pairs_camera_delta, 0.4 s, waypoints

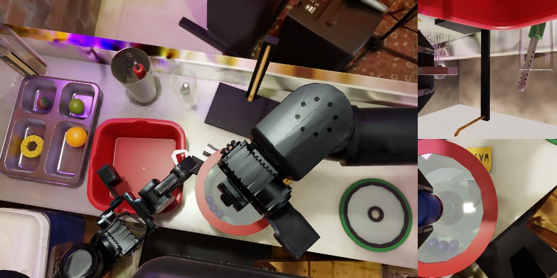R 61 97 601, 0 23 97, -77 62 -15, 40. L -40 59 668, 73 -67 13, -2 -22 -98, 42. Camera 802, 0 -23 -97

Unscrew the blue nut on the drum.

R: position x=-1 y=-1 z=-1 rotation rx=+0.2 ry=-7.8 rz=-33.9 grip=-6 | L: position x=-2 y=+1 z=+4 rotation rx=-0.6 ry=-0.9 rz=-0.1 grip=-42
